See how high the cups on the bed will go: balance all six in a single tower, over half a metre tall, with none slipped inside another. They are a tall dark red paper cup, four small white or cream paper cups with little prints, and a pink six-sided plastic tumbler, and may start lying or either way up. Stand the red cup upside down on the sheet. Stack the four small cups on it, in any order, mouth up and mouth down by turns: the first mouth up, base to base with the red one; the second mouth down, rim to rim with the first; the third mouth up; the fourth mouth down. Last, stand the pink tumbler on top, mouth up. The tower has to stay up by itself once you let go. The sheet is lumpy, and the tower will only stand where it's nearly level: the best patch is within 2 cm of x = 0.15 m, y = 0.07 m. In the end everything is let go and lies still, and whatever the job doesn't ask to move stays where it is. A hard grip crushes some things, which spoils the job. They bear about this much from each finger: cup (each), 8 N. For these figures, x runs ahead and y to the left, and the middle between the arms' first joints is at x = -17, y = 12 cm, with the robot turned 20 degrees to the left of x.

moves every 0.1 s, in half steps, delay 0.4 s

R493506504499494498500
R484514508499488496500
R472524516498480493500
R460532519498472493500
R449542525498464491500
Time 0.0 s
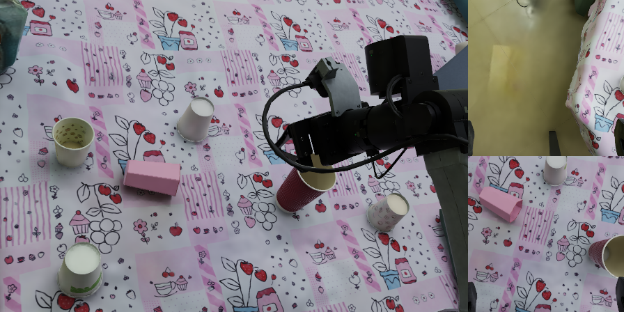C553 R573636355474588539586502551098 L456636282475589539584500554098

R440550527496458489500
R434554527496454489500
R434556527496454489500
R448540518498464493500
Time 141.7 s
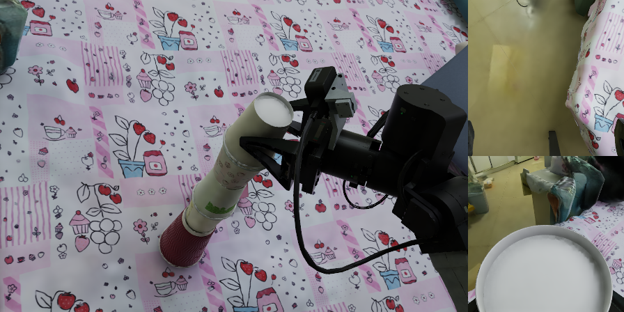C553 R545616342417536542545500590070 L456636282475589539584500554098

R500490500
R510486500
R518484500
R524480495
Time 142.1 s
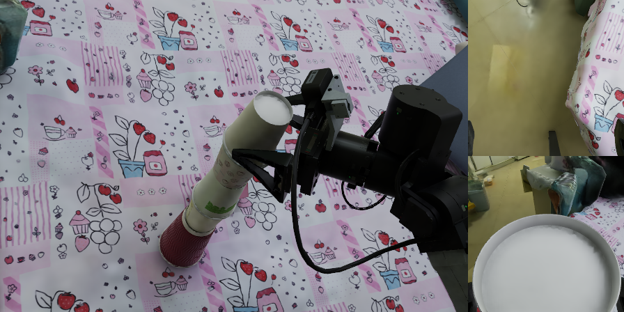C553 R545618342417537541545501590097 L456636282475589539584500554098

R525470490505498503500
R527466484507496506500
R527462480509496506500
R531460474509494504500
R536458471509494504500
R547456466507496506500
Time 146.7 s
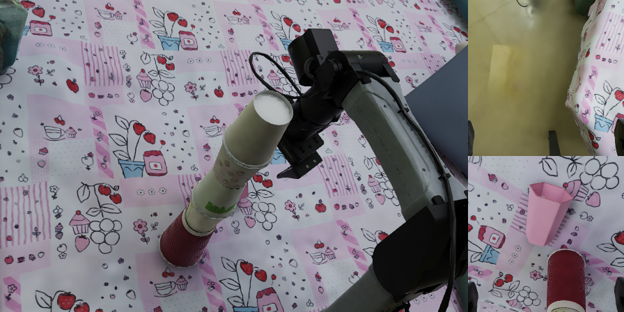C553 R569666367485599508565516426097 L456636282475589539584500554098

R492548500488518499500
R492538498490514500500
R495532497492512500500
R495530497492510500500
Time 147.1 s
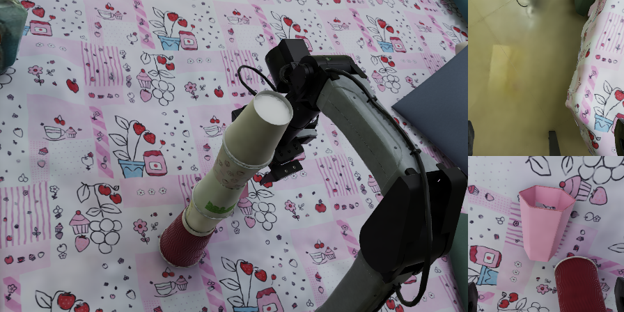C553 R567678370487599501555508417097 L456636282475589539584500554098

R495530497492510500500
R495532497492510500500
R493532496492510500500
R493532494492508500500
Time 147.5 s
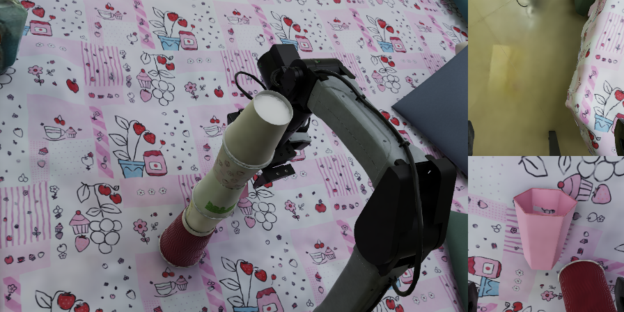C553 R567682370488599498550505414097 L456636282475589539584500554098

R495526495492506500500
R497520495494506501500
R497514495496504501500
R497512495
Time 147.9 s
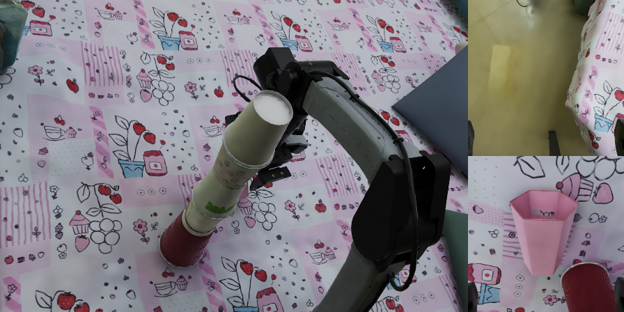C553 R566685371488599497547503412097 L456636282475589539584500554098

R497512495
R497512495
R497510495
R499508498
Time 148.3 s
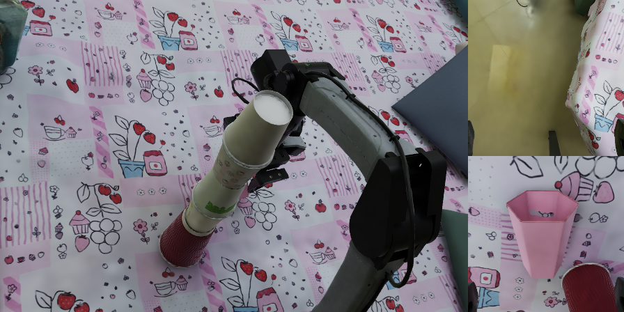C553 R566686370489599496546501411097 L456636282475589539584500554098

R498504500
hold
hold
hold
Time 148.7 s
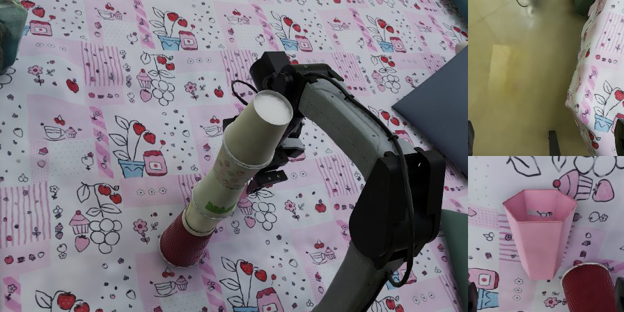C553 R566687370488599495545501411097 L456636282475589539584500554098

hold
R499518498
R496536493500502498500
R495556488
R494562490
R498546493
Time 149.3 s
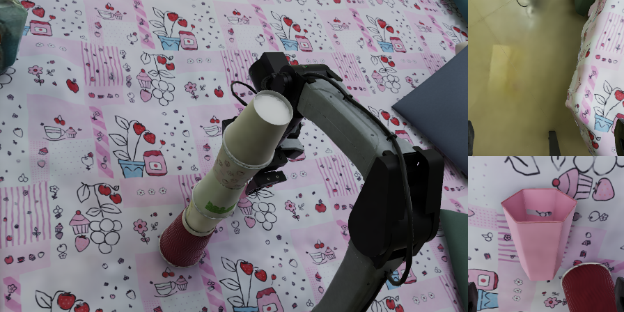C553 R566688370488599495545501411097 L456636282475589539584500554098

R500538492
R499534496
R499526496
R501524494
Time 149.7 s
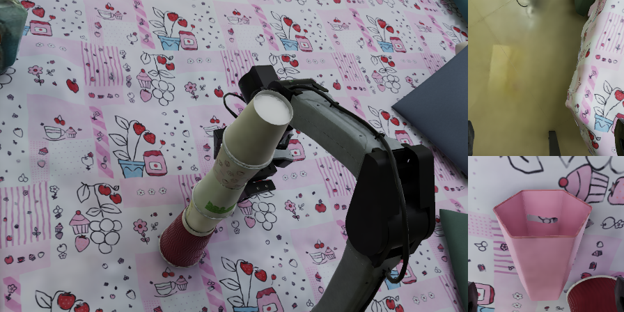C553 R564697369488599495544501410097 L456636282475589539584500554098

R500522498
R500518498
R501518496
R499516498
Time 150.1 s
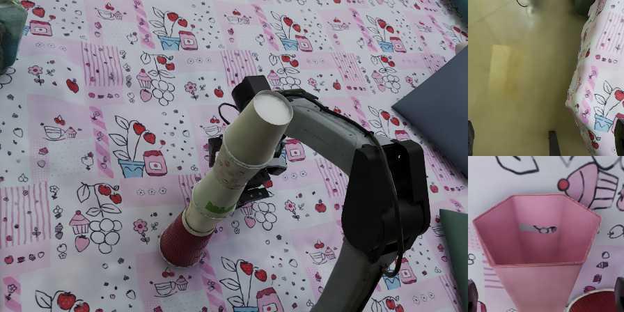C553 R563702369488599495544500410097 L456636282475589539584500554098

R498518500
R500514498
R500514500
R500514500
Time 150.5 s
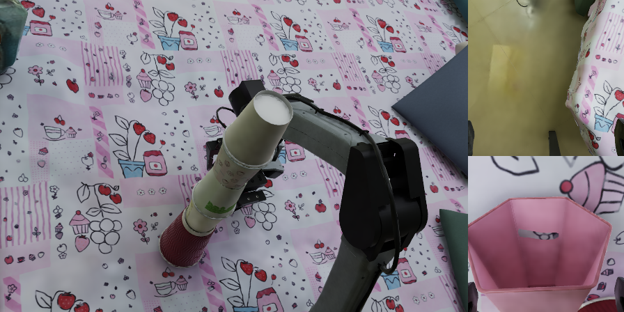C553 R563705369488599495544501410097 L456636282475589539584500554098

R500516500
R502512499
R502506499
hold
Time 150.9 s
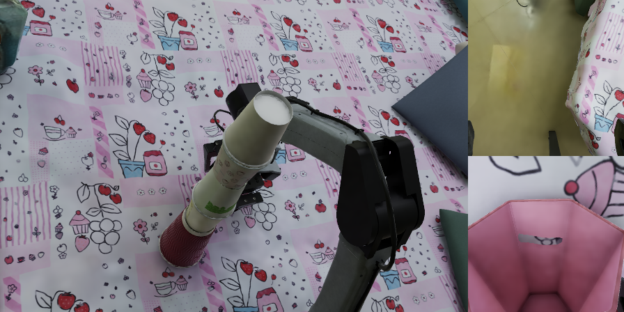C553 R562708369488599495544501410097 L456636282475589539584500554098

hold
hold
R502500500502500499467
R502500500502500499467
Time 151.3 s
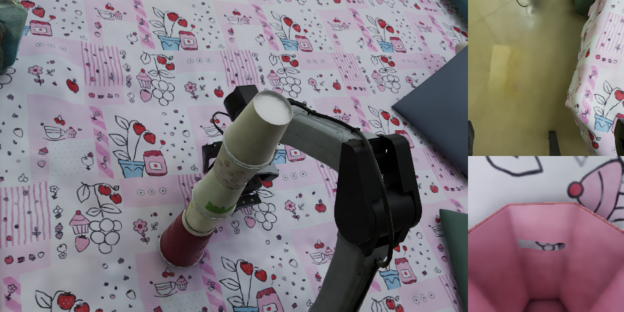C553 R562709369488599494544500410097 L456636282475589539584500554098

R502500500500500498484
hold
hold
hold
hold
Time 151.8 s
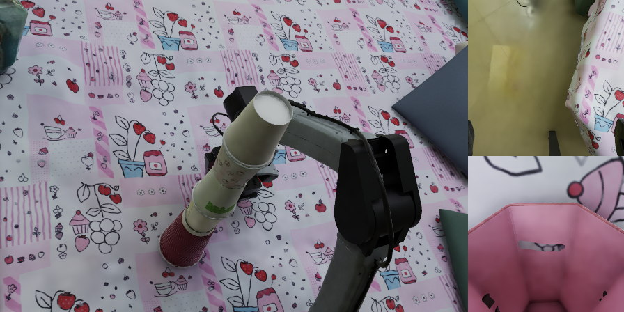C553 R562710369488599494544500410065 L456636282475589539584500554098

hold
R501482502
R501466502
R501444506
R494422517508500502500
R490418524513500505500
R488422524515500508500
R491442520513500507500
R492458517511500505500
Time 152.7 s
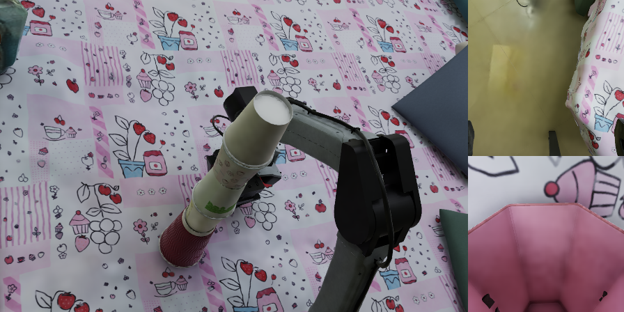C553 R564708366491599489544494410065 L456636282475589539584500554098

R492466515509500504500
R492468515509500504500
R492468515509500506500
R492468515509500506500
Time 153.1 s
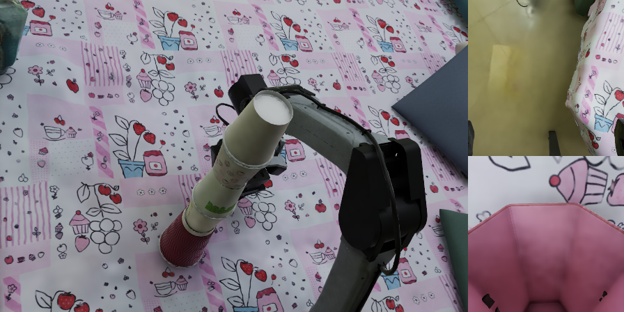C553 R563701368491599492544496410065 L456636282475589539584500554098

R493472513509500506500
R496480507505500503500
R498492501
hold
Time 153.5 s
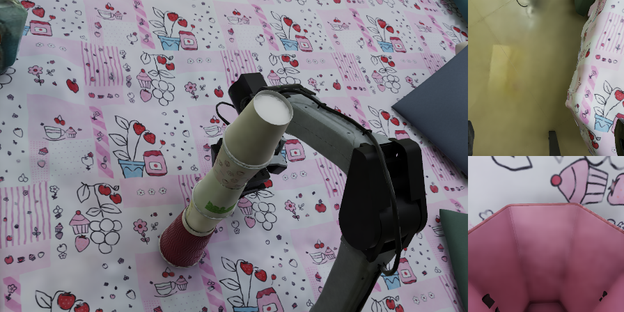C553 R563700368491599492544497410065 L456636282475589539584500554098

hold
hold
R499490506504494501500
R497480514508490502500
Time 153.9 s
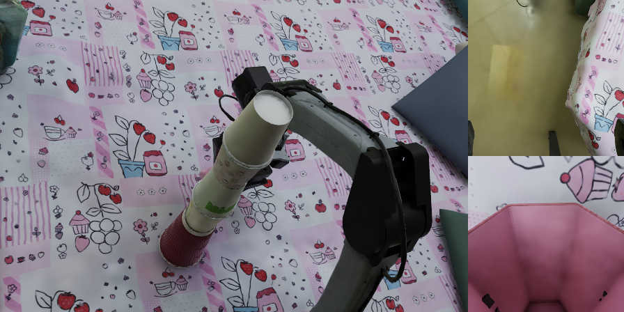C553 R562697369489599496544501410065 L456636282475589539584500554098

R496462524516480502500
R495448530522474503500
R498430534529466501500
R499422539532462497500
R500414541536460496500
R500412541536458494500
R501406537537458492500
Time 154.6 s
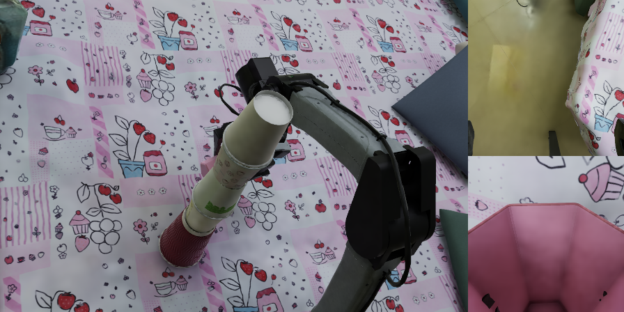C553 R561691373487599502551509414065 L456636282475589539584500554098

R501402537539460491500
R502396533542460489500
R503390532542462489500
R500384527542464489500
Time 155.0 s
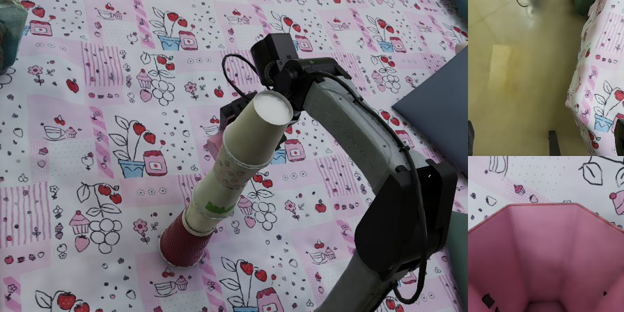C553 R560676379484597518565524428065 L456636282475589539584500554098

R498382524544464490500
R498378518543466492500
R495376511543466492500
R493374502543466494500
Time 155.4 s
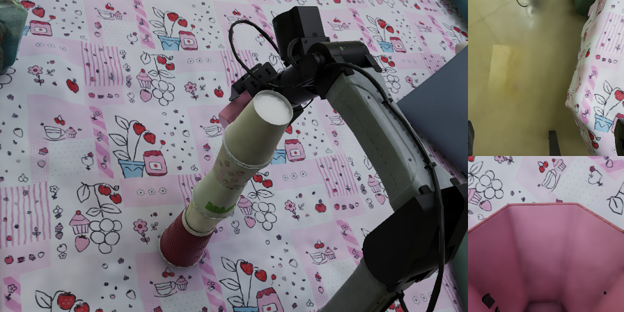C553 R560659384480592534576536447065 L456636282475589539584500554098

R489374495543466494500
R483380486542464498500
R478386478539462499500
R475396467537460499500
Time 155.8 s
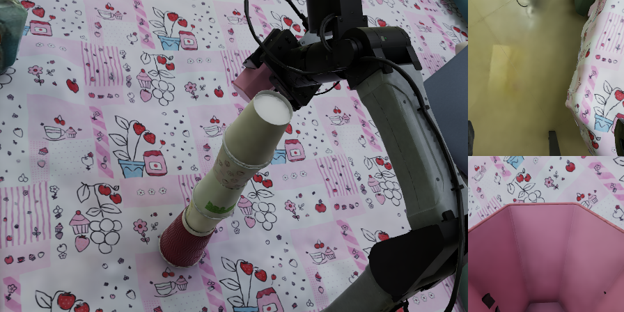C553 R559638387474582551584545469065 L456636282475589539584500554098

R470404462537458499500
R468418453536456496500
R466426451534454494500
R466432451536454494500
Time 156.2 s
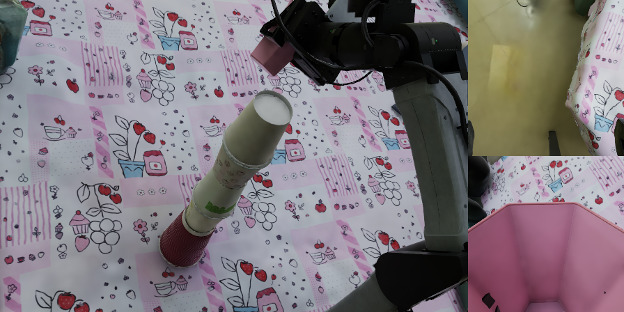C553 R558617385465569564586550493065 L456636282475589539584500554098

R467438449537454492500
R467446447537454492500
R468456445535454490500
R468466445533454489500
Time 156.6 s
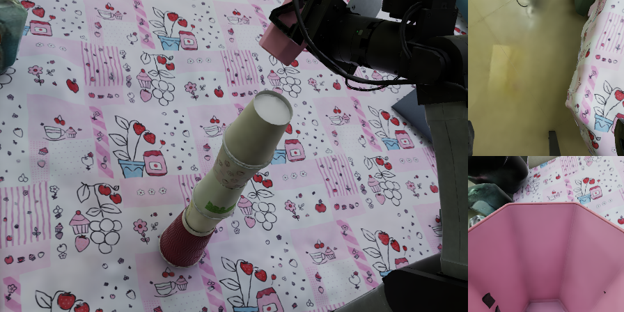C553 R555604377453557567586548519065 L456636282475589539584500554098

R468478445532454487500
R468488445532454487500
R469494447532454485500
R470498446534456486500
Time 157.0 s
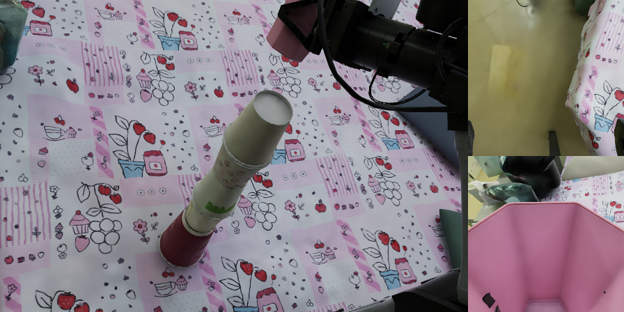C553 R552592368440545566580540545065 L456636282475589539584500554098

R470500446534456488500
R476508463523468489500
R478514470521470491500
R477518476521472491500
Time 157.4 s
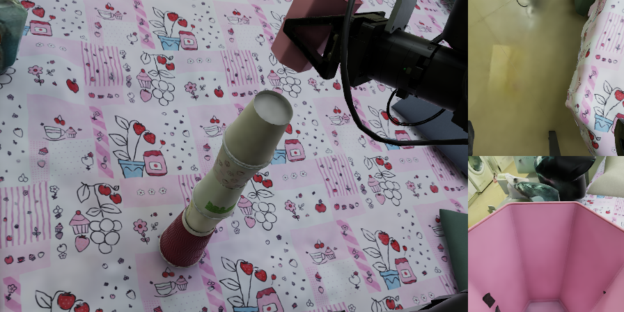C553 R549586356428535559568524569065 L456636282475589539584500554098

R478522478518474492500
R480522479516478492500
R482524481514480493500
R482524488510482494500
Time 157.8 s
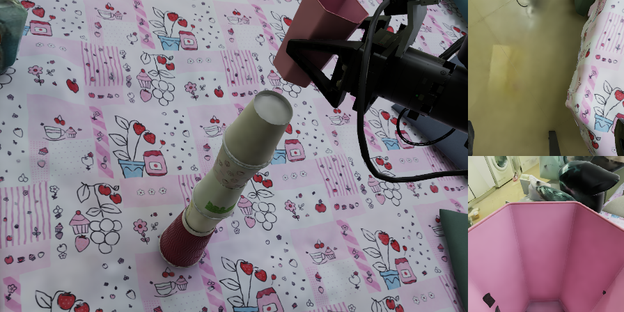C553 R548584349421530554559512580065 L456636282475589539584500554098

R483524494508484494500
R484528500505488495500
R485534503505490495500
R485536503503490495500
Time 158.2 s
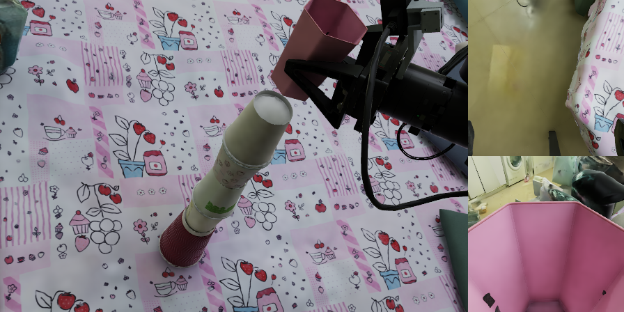C553 R547585344417527549551503586065 L456636282475589539584500554098

R486530505501492496500
R486524509499492498500
R487522511497494497500
R487522511497496497500
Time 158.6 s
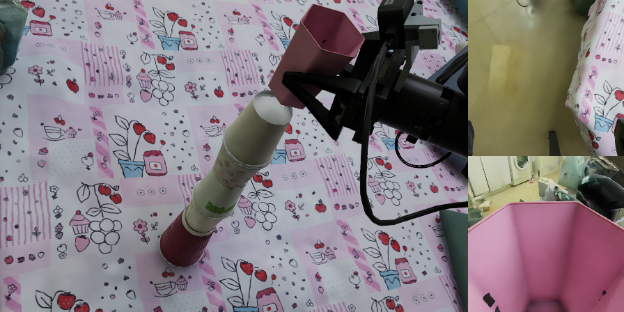C553 R546586342415526547548498588065 L456636282475589539584500554098

R489522514
R489522514
R489518512
R492512508
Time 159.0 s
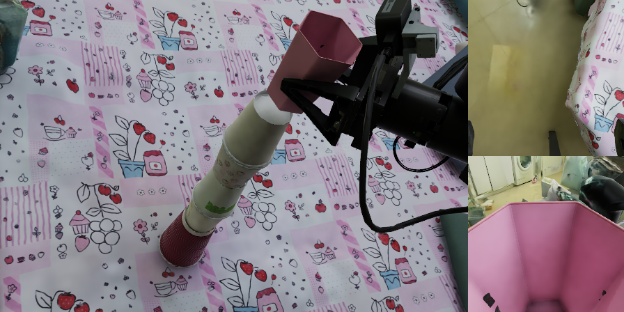C553 R546587341415525545546497589065 L456636282475589539584500554098

R494508507
R497504505
hold
hold
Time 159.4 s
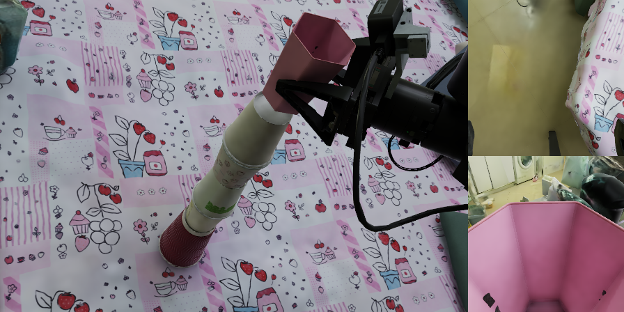C553 R545589342414527544546498589065 L456636282475589539584500554098

hold
hold
R500504498
R500508498
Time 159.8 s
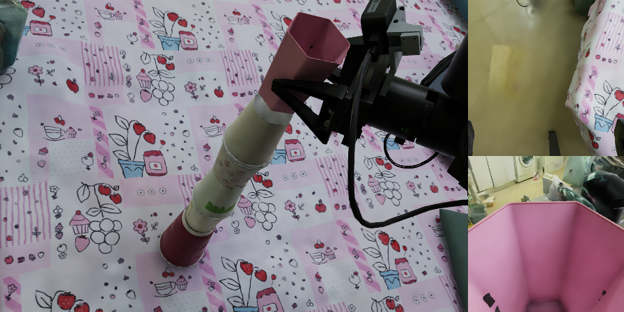C553 R544590343414527544545498589065 L456636282475589539584500554098

R501512496
R502508492
R505504489
R507504489
R506504493
R505502495
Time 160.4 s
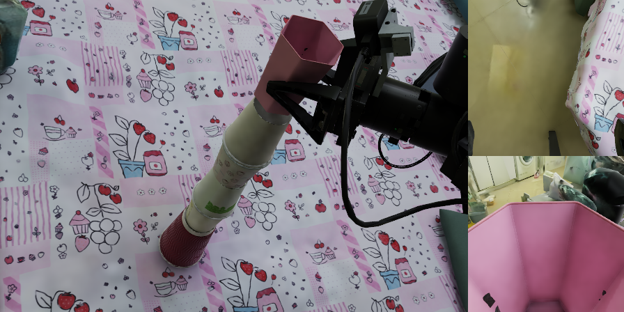C553 R544592343414528543545499589065 L456636282475589539584500554098

R503500495
R503500495
R506500493
R505500495
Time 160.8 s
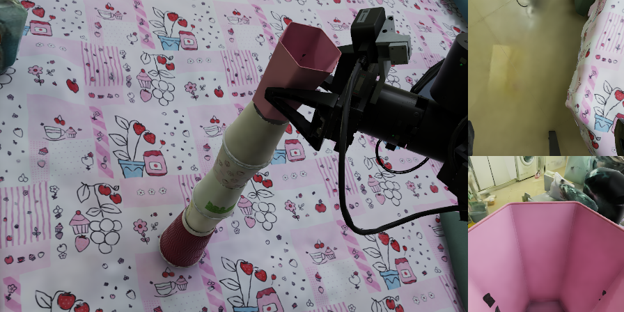C553 R544593343414528543544498590065 L456636282475589539584500554098

R505502495
R505504497
R505504497
R505504497
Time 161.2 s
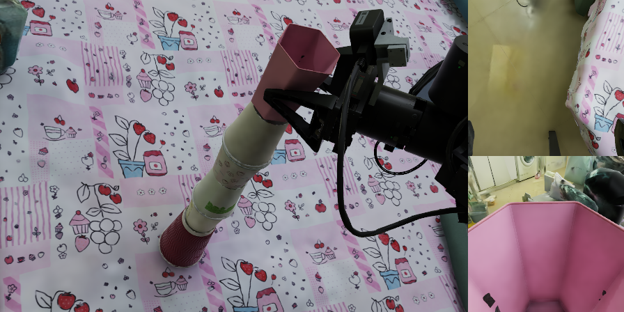C553 R544594342414527543544498590065 L456636282475589539584500554098

R504504499
R504504499
R502502500
R502502500
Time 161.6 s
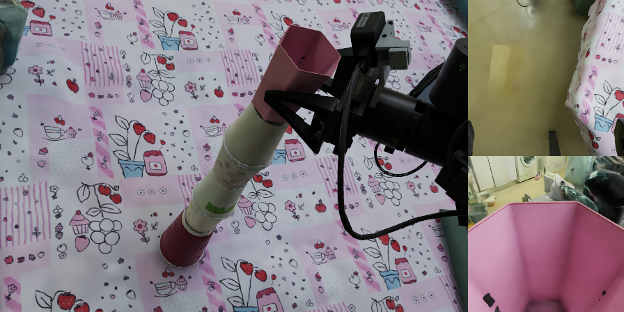C553 R544594342414527543544497590065 L456636282475589539584500554098

hold
hold
hold
R502502500499500498532
